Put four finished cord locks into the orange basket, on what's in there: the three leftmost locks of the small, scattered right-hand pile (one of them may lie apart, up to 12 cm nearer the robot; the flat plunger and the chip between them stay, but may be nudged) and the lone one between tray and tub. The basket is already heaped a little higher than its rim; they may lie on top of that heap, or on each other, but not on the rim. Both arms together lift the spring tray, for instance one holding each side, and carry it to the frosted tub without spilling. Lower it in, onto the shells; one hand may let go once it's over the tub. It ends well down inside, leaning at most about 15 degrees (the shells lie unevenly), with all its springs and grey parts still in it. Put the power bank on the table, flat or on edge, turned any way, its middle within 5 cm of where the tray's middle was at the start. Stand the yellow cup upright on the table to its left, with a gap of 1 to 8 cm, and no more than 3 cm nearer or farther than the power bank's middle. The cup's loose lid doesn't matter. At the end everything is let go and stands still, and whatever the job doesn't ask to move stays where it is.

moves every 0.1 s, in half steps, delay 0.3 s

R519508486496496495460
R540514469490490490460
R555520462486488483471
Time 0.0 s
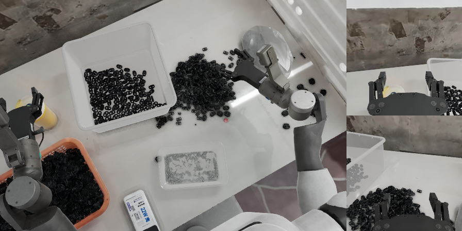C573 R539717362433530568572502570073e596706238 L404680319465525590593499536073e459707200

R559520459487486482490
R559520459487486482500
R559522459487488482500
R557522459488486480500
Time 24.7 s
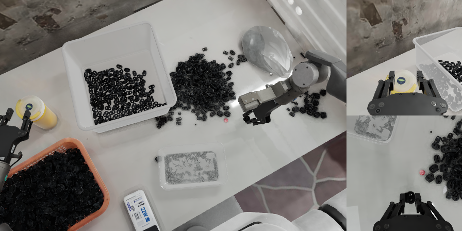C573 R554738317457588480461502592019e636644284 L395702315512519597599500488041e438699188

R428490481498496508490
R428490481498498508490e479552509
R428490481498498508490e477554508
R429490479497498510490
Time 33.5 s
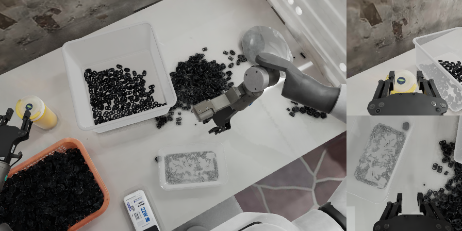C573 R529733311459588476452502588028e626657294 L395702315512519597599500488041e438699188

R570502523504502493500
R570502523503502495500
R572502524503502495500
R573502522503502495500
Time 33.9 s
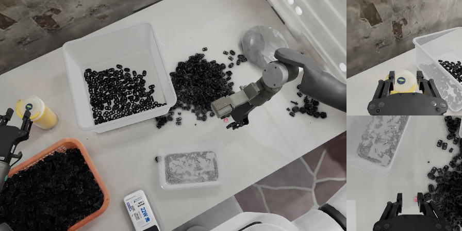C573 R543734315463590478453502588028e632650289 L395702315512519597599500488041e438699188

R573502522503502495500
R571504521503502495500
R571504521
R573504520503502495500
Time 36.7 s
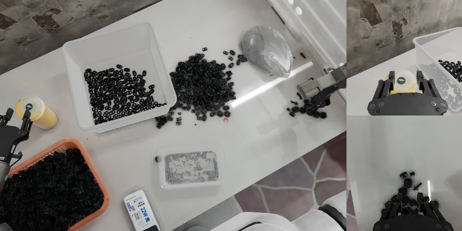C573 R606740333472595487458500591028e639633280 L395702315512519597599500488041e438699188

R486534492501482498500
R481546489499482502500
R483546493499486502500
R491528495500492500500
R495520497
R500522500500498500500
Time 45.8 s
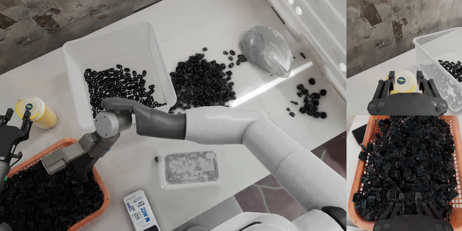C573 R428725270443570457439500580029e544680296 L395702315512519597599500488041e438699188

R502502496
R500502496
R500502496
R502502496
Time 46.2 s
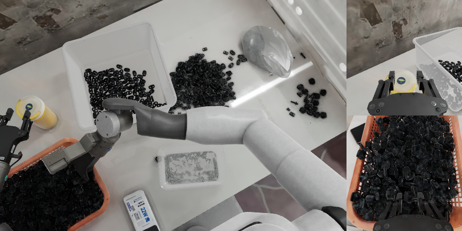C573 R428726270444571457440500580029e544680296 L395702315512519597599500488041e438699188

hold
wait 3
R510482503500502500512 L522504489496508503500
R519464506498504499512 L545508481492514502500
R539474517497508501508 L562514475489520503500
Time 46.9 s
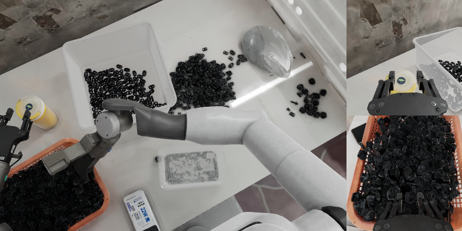C573 R428726269444571457439500580029e545680296 L395702315512519597599500488041e438699187

R557492525497508501500 L569516474486522504500
R568508526496510500500 L567518473485522506500
R564506524496510500500 L570518472487522507500
R565508522496510500500 L571520471489522508500
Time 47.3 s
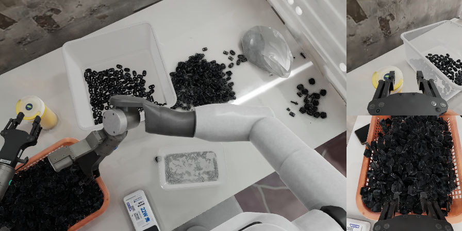C573 R436723272443571458443502582040e553681298 L406704311523526594597501476041e437698184

R564508524497508501500 L570520472489522508500
R564510524496510500500 L568520471489522508500
R565510527496512500500 L568518471488522509500
R566510525496510500500 L568520471488522509500
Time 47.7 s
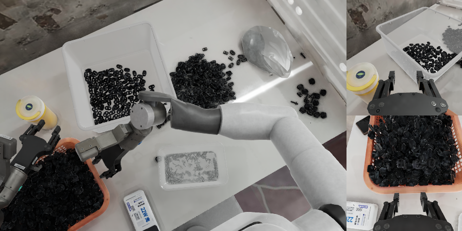C573 R450725277441570460448505585040e568685300 L420707305536535587592503461041e435696179

R566508525496512500500 L570518472491522509500
R566506525496514500500 L570520472491522509500
R566506525494514499500 L570520472491522509500e477476480
R565506527495514497500 L570520472490522510500e474472481
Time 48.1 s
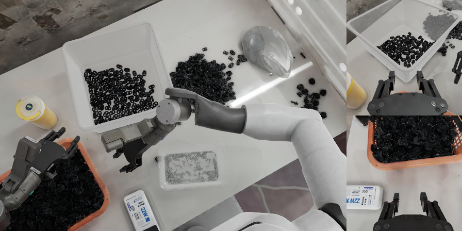C573 R463727282438569462455508589040e583686298 L433710300546543578585505447041e433693175

R565504527496516498500 L569522470491522511500
R566502525496516498500 L570518472494522511500
R568502526496514498500 L571518471494522511500
R567502528497514496500e565488470 L571518471493522512500e480480496
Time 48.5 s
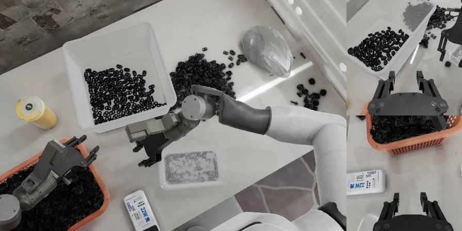C573 R477729287435568466464512592040e597686295 L447714294553551567575507435041e430690172

R567502528497516496500e561488468 L568518471494522511500e478478499
R567502523496516498500 L568516471494522511500
R570502527499516497500 L568516471496522511500
R568502526499514497500 L568514471496522511500
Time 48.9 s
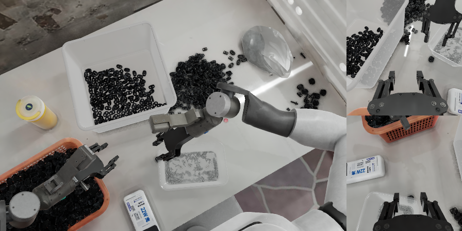C573 R490730291434569470474516595040e611682290 L461718289558558556564509424041e428687172

R563506526497514496500 L568514471496520511500
R562514525497516496500 L571512471499520511500e485490510
R560516524499516497500 L571512471499520511500e486490513
R532514513499508497500 L568514469498520512500
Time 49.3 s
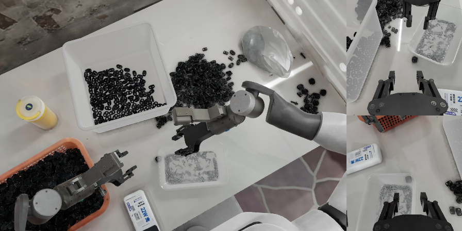C573 R504731296433570476484518597040e622676284 L473721283560565546552512415041e425686173

R503512504 L569512470499522511500
R488510500 L572510469500522509500
R493506501 L569510470501520510500
L570512468501520510500e493502528
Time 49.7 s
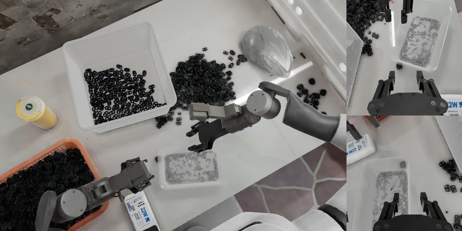C573 R511733298432570479490519598040e628672281 L487724277560571536538514409041e424685176

L570512468500520509500e494500536
L566512472501520510500
L562510475502518508500
L554508477501514507500
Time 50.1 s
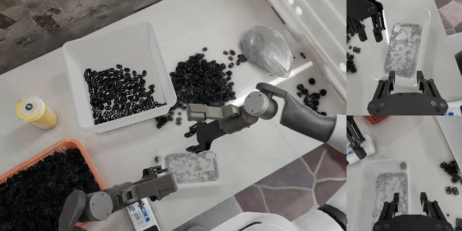C573 R510734298432570479490520598040e627673281 L500727271559575529525517405041e424687181

L542506482500510504500
L532502488501508503500e495498525
L524508493501506503500e493494521
L518510496
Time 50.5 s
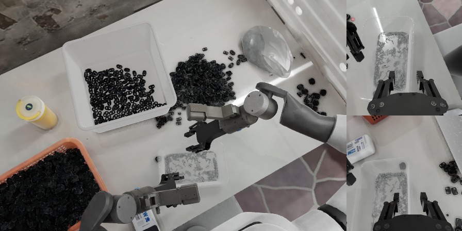C573 R510734298432571479490519598040e627673281 L510729267557578524514519403041e425688187

L514512499
L513510501500502500500
L514510499
L514510499499502502500
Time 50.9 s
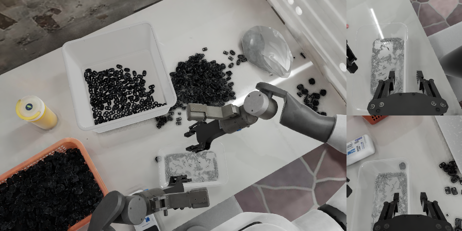C573 R510734298432571479490519598040e627673281 L514731266557579522511519403041e425689190

L512510500
L509506500
L504504500e494494506
Le493492505
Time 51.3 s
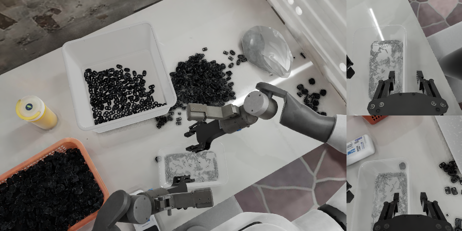C573 R510734298432571479490519598040e627673281 L516733266557580521510519402041e426690191

hold
hold
hold
R486516497 L511518501500502500500
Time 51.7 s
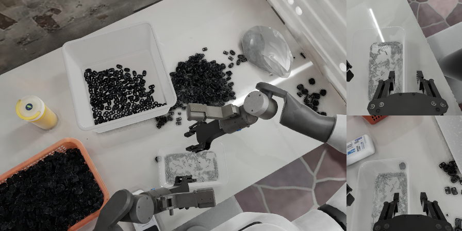C573 R510734298432571479490519598040e626674281 L517733266557579521510519402041e426690193

R471532495 L523536504
R467536489 L531540506
R469532490 L531536506
R475526491 L525530505
R480522491 L521524503
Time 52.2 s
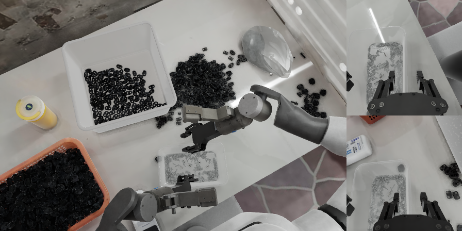C573 R505739298432571480491519598040e623678282 L520739267557580521509519402041e428691194

R488516493 L515516502
R489510494 L511510501
R495504497500500500461 L504504500500500500460
R499502497500500500461 L504500500501500498460
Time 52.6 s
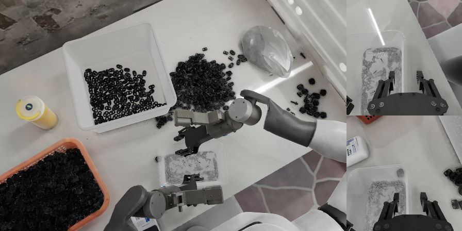C573 R501743296432571480491519598040e619682282 L524744268557580521509519402041e431694195

R501502498500500500473 L503500499503500499473
R500500500500500500493 L505500496500502500493
R500500504500500500494 L503500495498502499494
R502500505500500500494 L503500495498500499494
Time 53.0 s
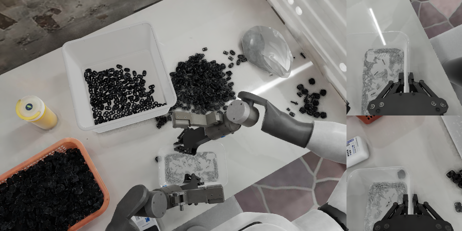C573 R500744295432570479490520598007e618683281 L524744269557579522510520403007e431694196

R502500505503502499494 L502500496500500500494
R502492505 L502492496
R502484505 L502484496
R501470507 L501470498
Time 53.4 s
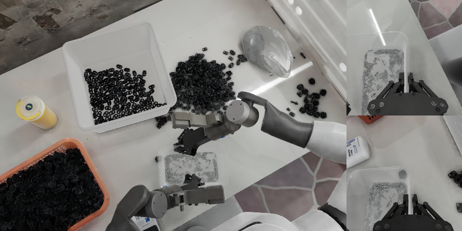C573 R500744295432570479490520598007e619683281 L524744268557579522510520402007e431694196

R500460509 L500460500
R500472512 L500474500
R500488512 L500490500
R500498509
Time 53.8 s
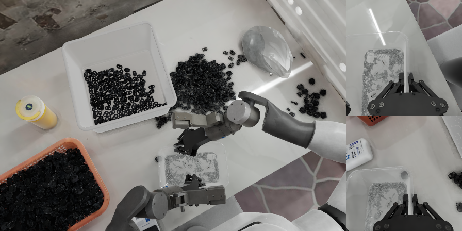C573 R501739295433571479490520598007e619682282 L524739268557580522510520402007e431694196

R500498509
R501498510
R502498508
R502498508
R500498509
R499482511 L499484502
R496466511 L496468503
R484434525 L482436515
R471412536 L472412526
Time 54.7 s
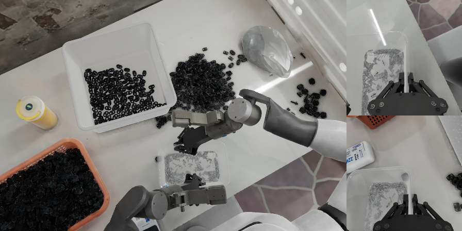C573 R500737295433571479491520598007e619681283 L524737268557580522510520402007e430693198

R461398549 L460404540
R459400553 L458404543502502501494
R456406563504504502494 L454410550e459438557
R454412571504506502494 L450414557502504501494e456426555
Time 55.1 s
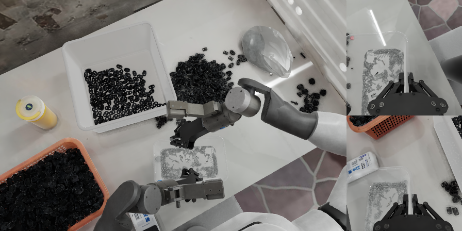C573 R496722299433571478490521597007e614681288 L519722272557579521509519402007e426688204

R448422581504508502494 L441428566502506501494
R448436586504508502494 L439438569502506501494
R453456581504508502494 L445458566500504500494e478442536
R458470575502508501494e459464541 L452472558500504500494e479440530
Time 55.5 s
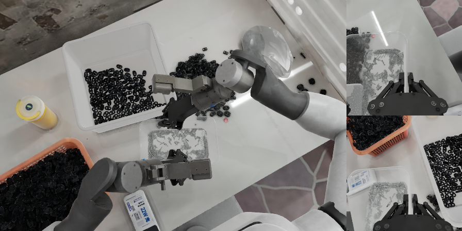C573 R487705310432571480493521598007e604679298 L510705283558579519506519402007e420678214

R461480570503508499494e464462537 L455482553499504502494
R461488570503506499494 L454488554499504502494
R460496569 L454496554
R461500567503506499494 L455498553500504500494e492454523
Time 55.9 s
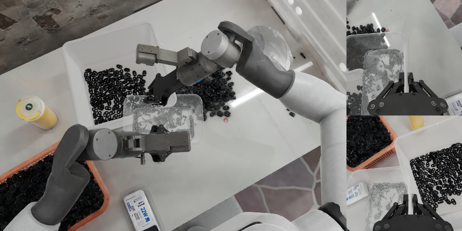C573 R477698323431570483496520598007e593674306 L499699296558579518503520402007e417668220

R460504569503506499494 L455504553e490450522
R455506569 L450508553
R459510566 L453508552
R461512567e445462517 L456512551
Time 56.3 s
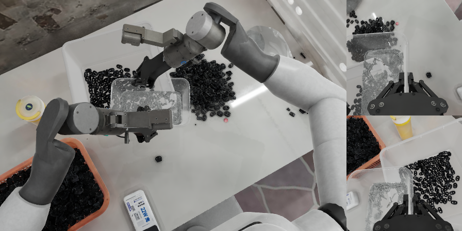C573 R468698335430570484498520598007e583668311 L490698307559579517501520402007e417662225

R464514565e444464515 L459514550e507464529
R470514559 L465512542e505458528
R476510548 L469510531
R484510541 L479510525
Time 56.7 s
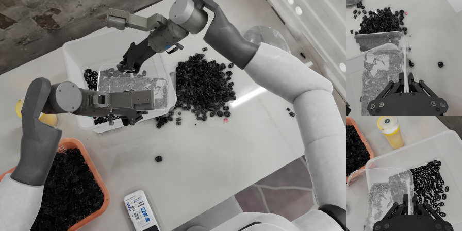C573 R459700346430570484498520598007e572663314 L481700318559579517501520402007e418657230

R490510538 L486508522
R493508533 L488506518e506470517
R495506529 L491506513e501464514
R496504528 L490506510
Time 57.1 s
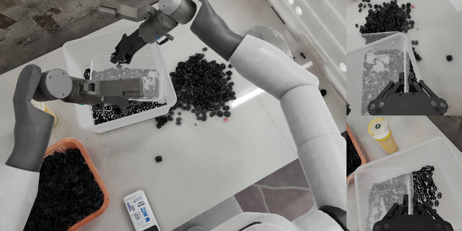C573 R454701352430570484498520598007e564659314 L476702324558579517501520402007e419652234

R501504523 L494504506
R504504523 L497504505
R503504524 L498504508e505476512
R502506526 L497504510e507470516
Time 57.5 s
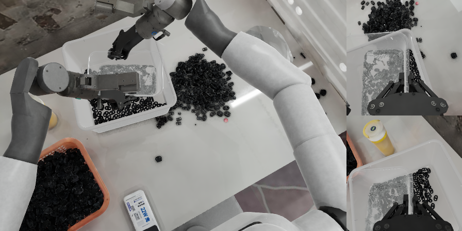C573 R452702355430570484498520598007e559657314 L474703327558579517501520402007e420648237

R502502522 L497504505
R505504516 L500504500499502502526
R507502513 L502504496498502499526
R506500510 L502502496500502500520
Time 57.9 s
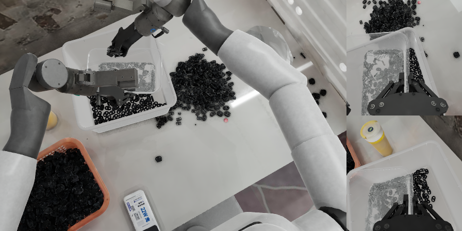C573 R452702357430570484498520598007e556656314 L473703329558579517501520402007e421645239

hold
hold
hold
hold
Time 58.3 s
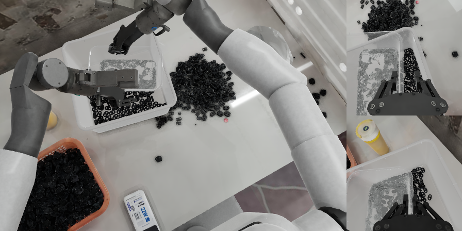C573 R453703359431571486500519598007e556655314 L474703328559579516500519402031e422645239

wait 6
Re507472508
Re510444515
R509510509504500493494e506428515
R512514511506502494494e495424509
R513504526509504496494e499440506
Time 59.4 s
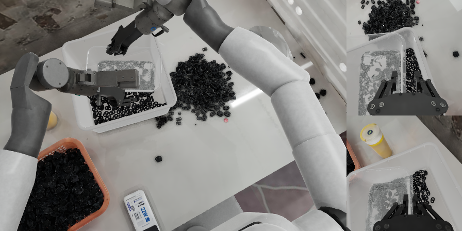C573 R451701357429568484498521598007e557651315 L474703328558580516500520402031e422645239

R512490536512506500494
R512488541513506498494
R506482535508506502494
R504480534508506502494
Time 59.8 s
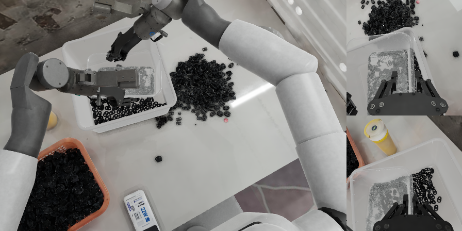C573 R452705355431570482497523597007e556643316 L474703328558580516500520402031e422645239

R506480535508506502494
R504488525506504501494
R503494515
R502496508
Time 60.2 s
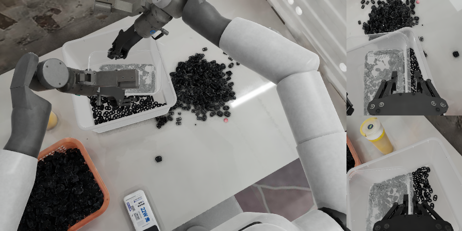C573 R452703357431571484498520598007e556641316 L474703328558580516500520402031e422645239

R502498505
hold
hold
hold
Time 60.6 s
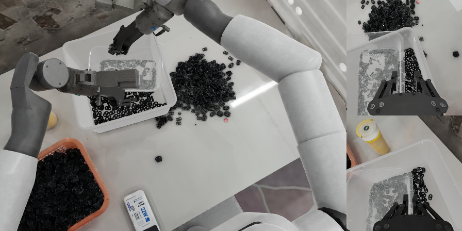C573 R453703359431571486499519598007e557640316 L474703328558580516500520402031e422645239

R497500496 L497496501
R495502493 L496494500
R498502492 L478472495
L463450489e484458487
L459438491e485450485
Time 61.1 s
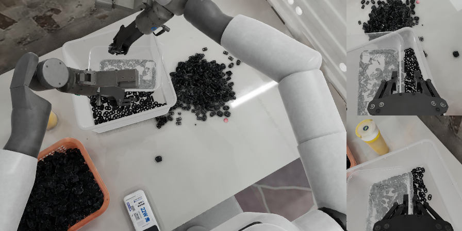C573 R452703358431571486499519598007e557640316 L473703328558580516500520402031e421643238

R499498502497508501494 L480466466
R501494503497514501494 L506488439
R502494501497516501494 L518498430
R502496501496524500494 L522500432
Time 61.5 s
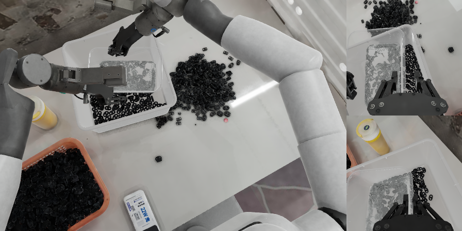C573 R452703359430571488502519598007e559640317 L467694325558580517501520402031e417638234

R504498502496530500494 L526502432e472480448
R507508504496532500494 L525502427e475478445
R509516505495534502494 L518502426
R513532509495534502494 L516500438
